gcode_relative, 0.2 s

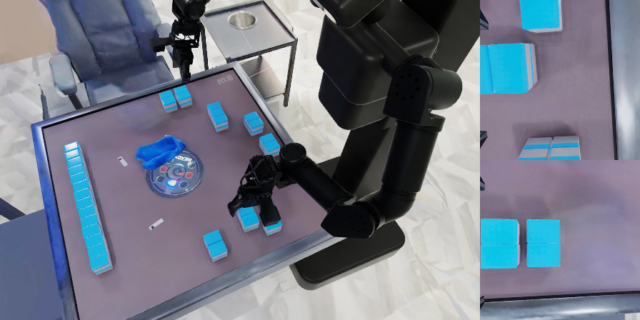R 377 -516 143, 25 1 -97, 4 -100 0, 92. L 356 102 73, 22 -1 -97, 97 -6 22, 91. Camera 571 581 1116, -22 -53 -82, -92 38 0

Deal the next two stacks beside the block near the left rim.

T1 G91 G1 X0.0 Y0.0 Z0.0 A0.0 B0.0 C0.0 S91.6
T2 G91 G1 X-4.0 Y0.4 Z4.0 A3.6 B-1.4 C-13.1 S98.4
